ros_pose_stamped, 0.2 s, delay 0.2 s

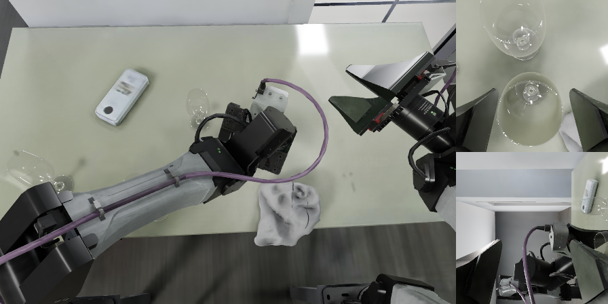R 349 -224 268, 74 67 0, 0 0 -100, 83. L 332 -89 79, 66 -32 -67, -43 -90 0, 87. Camera 58 -5 718, 37 -3 -93, -4 -100 2
right_pose: {position: {x: 0.3490, y: -0.2245, z: 0.2678}, orientation: {x: -0.644, y: 0.288, z: -0.289, w: 0.647}}
right_gripper: {position: 0.0827}
left_pose: {position: {x: 0.3324, y: -0.0886, z: 0.0786}, orientation: {x: 0.892, y: -0.202, z: 0.393, w: 0.090}}
left_gripper: {position: 0.0870}

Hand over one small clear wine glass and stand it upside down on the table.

right_pose: {position: {x: 0.3491, y: -0.2245, z: 0.2679}, orientation: {x: -0.644, y: 0.288, z: -0.289, w: 0.647}}
right_gripper: {position: 0.0821}
left_gripper: {position: 0.0305}
